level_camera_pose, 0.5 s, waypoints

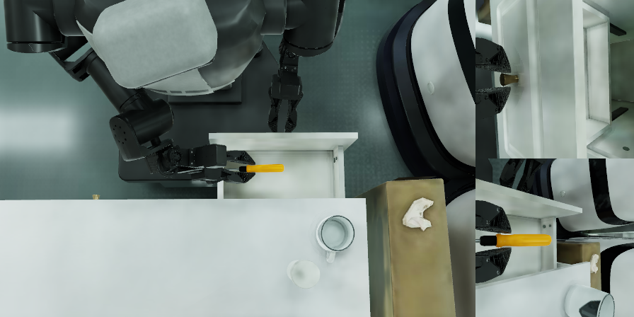R 32 1391 186, 76 65 0, 0 0 -100, 20. L 119 1557 309, -7 64 -77, -100 -1 8, 19. Camera 1426, 0 99 15, 100 0 0
R508848297576565500500500400020 L530889327493564423400499508019

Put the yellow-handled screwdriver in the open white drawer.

R523869302577564505503503400000 L530889327493564424400499508000
